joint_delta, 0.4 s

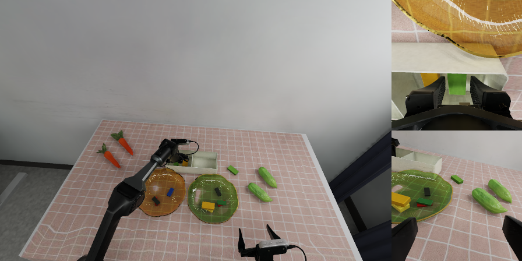R joints 5 0 2 3 19 -13, 178 -274 133, 95 10 -30, 16 -97 17, 100. L joints -22 143 -131 3 64 -24, 527 78 41, 30 -6 -95, 2 100 -6, 38. Camera -41 -44 903, 68 3 -73, 7 -100 3

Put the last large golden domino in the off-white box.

L502476510498499506498
